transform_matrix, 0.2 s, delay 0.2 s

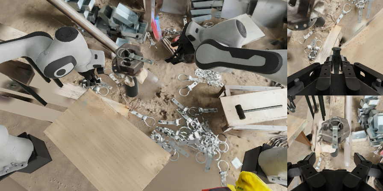R 419 -101 537, 21 66 -72, 95 -31 0, 85. L 290 245 480, 5 -2 -100, -99 -15 -4, 16. Camera -164 -17 1311, 42 3 -91, 5 -100 -1
right matrix: 0.222 0.952 0.209 0.419 0.685 -0.305 0.661 -0.101 0.694 -0.004 -0.720 0.537; gripper: 0.085
left matrix: 0.148 -0.988 0.045 0.290 -0.989 -0.149 -0.020 0.245 0.027 -0.042 -0.999 0.480; gripper: 0.016

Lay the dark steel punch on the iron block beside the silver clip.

right matrix: 0.222 0.952 0.209 0.419 0.685 -0.305 0.662 -0.101 0.694 -0.004 -0.720 0.537
left matrix: 0.061 -0.996 0.071 0.325 -0.998 -0.064 -0.029 0.218 0.034 -0.069 -0.997 0.486; gripper: 0.000
